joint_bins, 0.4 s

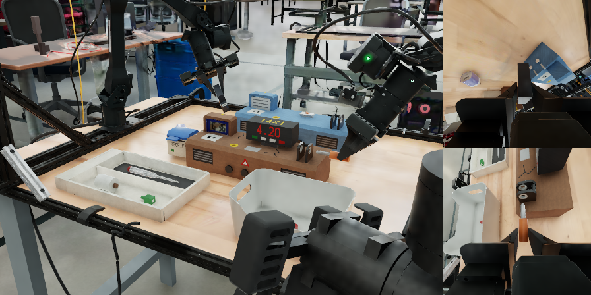R joints 14 58 30 -29 -6 20, -74 -219 100, -22 50 -84, 97 -1 -26, 15. L joints 61 95 61 -53 38 -61, 190 217 113, -29 -56 -78, 56 -76 34, 18. Camera -844 -372 426, 81 45 -38, 49 -87 -1

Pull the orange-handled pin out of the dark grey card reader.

128 128 128 128 128 128 0 149 134 99 104 122 129 0
